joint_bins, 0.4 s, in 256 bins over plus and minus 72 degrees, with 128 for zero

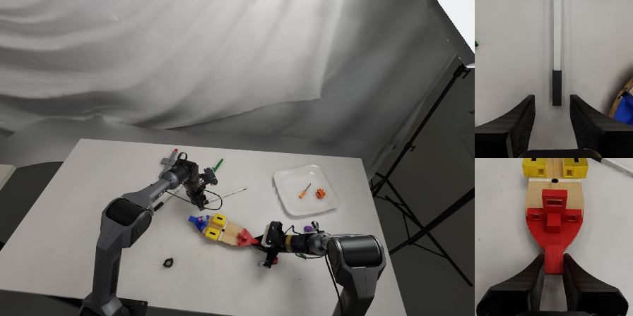R joints 8 111 -34 -83 -46 23, 277 -103 28, 20 74 -64, 97 -26 0, 18. L joints -19 127 -95 -6 58 44, 425 133 41, 8 -11 -99, -88 -48 -1, 38. Camera -70 -37 919, 64 3 -77, 9 -100 3

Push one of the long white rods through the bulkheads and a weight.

128 128 128 128 128 128 11 128 130 129 128 126 128 94
